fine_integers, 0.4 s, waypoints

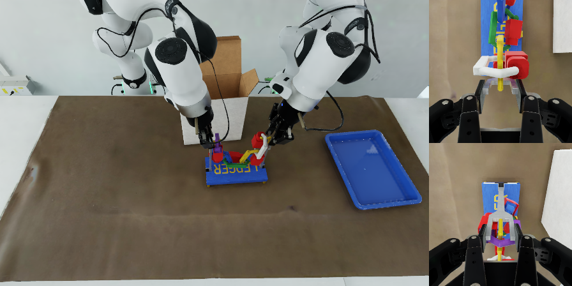R 573 -34 229, -2 24 -97, -100 -6 0, 41. L 563 160 230, 1 -24 -97, -100 -6 0, 41. Camera 1041 -46 876, -58 3 -82, 2 100 2
57318,-3412,22944,-21614,20316,2698,4096,56256,16039,22966,21599,-20271,2620,4061

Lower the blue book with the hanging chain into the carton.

54500,-7376,38172,-21894,20024,2670,58,52878,10704,38194,21947,-19950,2711,91
